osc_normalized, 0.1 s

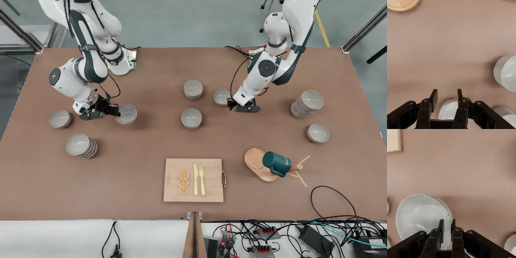R 450 -428 159, 0 30 -95, 2 -95 -30, 16. L 412 236 157, -2 -15 -99, 2 -99 15, 41. Camera 875 6 1047, -35 0 -94, 0 100 0

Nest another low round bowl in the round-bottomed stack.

[0.049, -0.074, 0.019, 0.004, -0.002, 0.000, 0.99, 0.005, -0.087, -0.011, 0.004, -0.003, 0.001, 0.08]
